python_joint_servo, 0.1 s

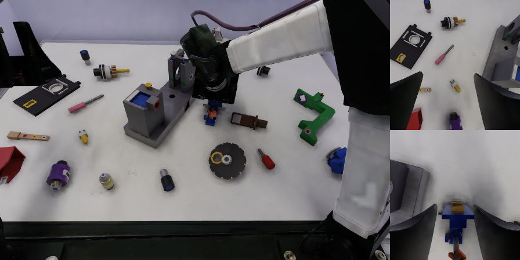R joints 35 113 73 -17 33 38, 416 -111 42, 69 -19 -70, -25 -97 1, 62. L joints 3 52 41 -14 12 -3, 315 284 201, 90 -16 -41, -12 -99 12, 90. Camera -85 -25 483, 64 -4 -76, -3 -100 3
right.servo_j([0.605, 1.969, 1.278, -0.293, 0.579, 0.672])
right.gripper.move(0.062)
left.servo_j([0.045, 0.916, 0.717, -0.237, 0.210, -0.046])
left.gripper.move(0.090)

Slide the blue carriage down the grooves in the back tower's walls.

right.servo_j([0.607, 1.963, 1.273, -0.302, 0.576, 0.666])
left.servo_j([0.034, 0.928, 0.730, -0.242, 0.201, -0.053])
left.gripper.move(0.087)
